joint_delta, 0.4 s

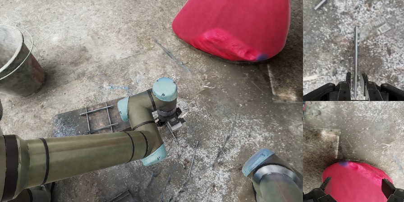R joints 46 -127 111 -96 -70 -42, 378 -530 432, 48 1 -88, -4 100 0, 88. L joints 20 -60 103 -139 -95 -96, 317 -70 15, -5 -11 -99, -45 89 -7, 21. Camera 80 3 771, 42 0 -91, 0 -100 0

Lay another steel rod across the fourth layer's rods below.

R500500500500500500501 L490523504474501494498
